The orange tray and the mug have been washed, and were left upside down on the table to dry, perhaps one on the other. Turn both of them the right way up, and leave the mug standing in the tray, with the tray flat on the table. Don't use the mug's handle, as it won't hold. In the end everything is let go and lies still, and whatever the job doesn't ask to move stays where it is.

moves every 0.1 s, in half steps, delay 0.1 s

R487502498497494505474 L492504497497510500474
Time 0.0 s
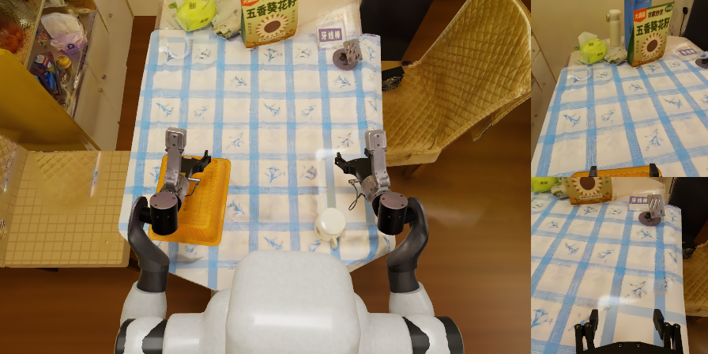C570 R563753361487558581599502515071e587745237 L453752364511557582599502486071e428745239

R472506495493490514474 L485508492493520501474
R454510492485482523482 L460514487490536506482
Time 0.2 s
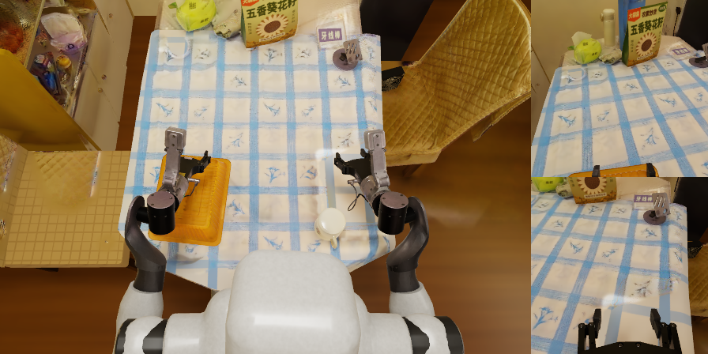C570 R559754360481559578598507519049e587745238 L452753363517558579598501478049e422742240

R434512488481474530500e521494534 L449518481485552507500
R430510489475472529500e530490551 L428522480485556513500e334362516
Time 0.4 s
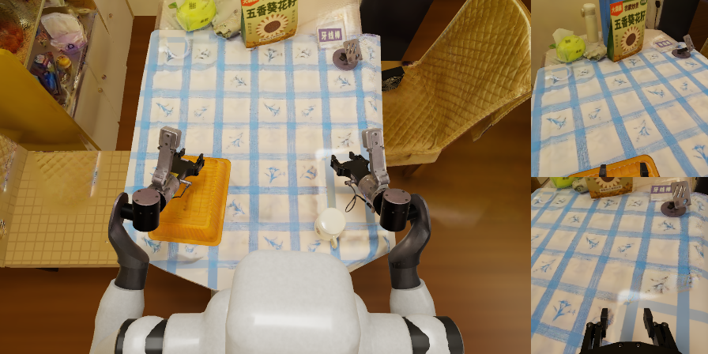C570 R552755359466561571594521527046e589744241 L450754361533562572591500459045e408733241

R429514487471472525500 L426524479483558514500e363354528
R423512490469472522500 L425528474483558517500
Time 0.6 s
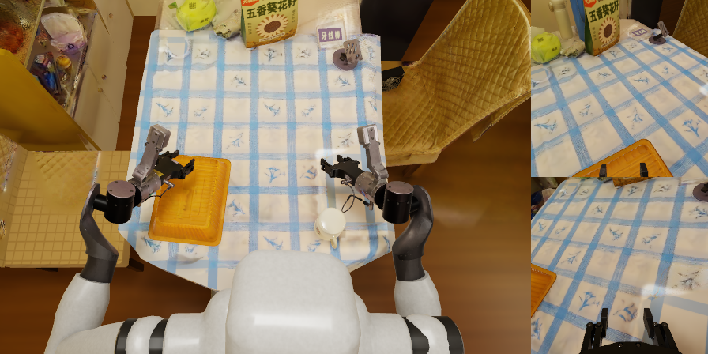C570 R543756357452564560588534534046e594742246 L444756358545567559580500440045e395720243

R427518489466472516500e578448588 L426524479486558517500
R428520490465472509500 L431524481489558518500
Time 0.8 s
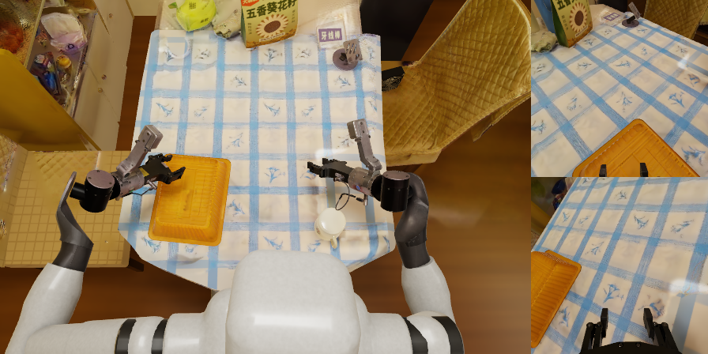C570 R534758355441566546580546538046e600738255 L438759355553572545564500423045e388710248

R428520490466474506500 L432522482492558518500
R419518488466474503500e519442611 L435520482492558518500
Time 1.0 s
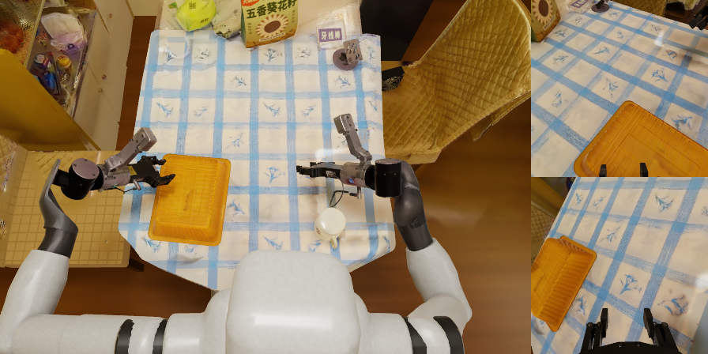C570 R526760353435569530575554539046e604733265 L432762352557577529545500411045e386705254

R419520488465474499500e505436617 L437520485493558516500
R418524491467476492500 L447522487497556515500
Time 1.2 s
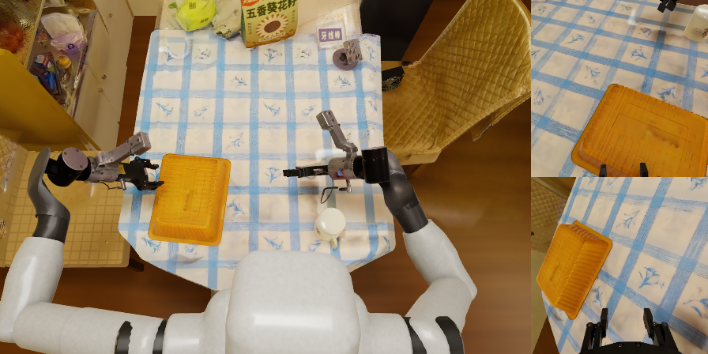C570 R517762350432572514571560537046e604728276 L425764349557581514524500403045e387704261

R414524492470476489500 L451526486499554514500e495422571
R418522491477480491500e452450591 L449528483499544517500e494422558
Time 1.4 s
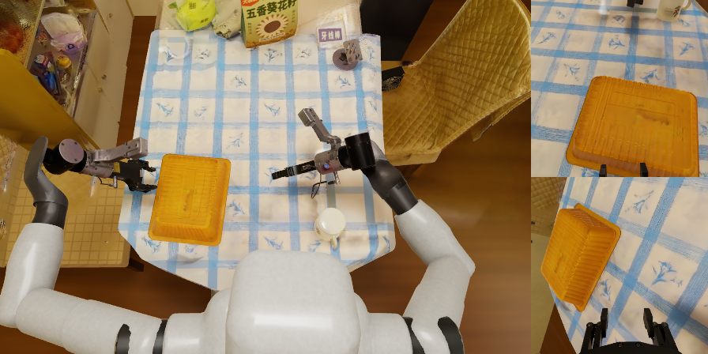C570 R508765348433574499569563536046e600723286 L422767348556583504506501400045e387699267

R436524497484486490500 L452530484499538517500e502444548
R456518498492494494500 L467520492501520510500
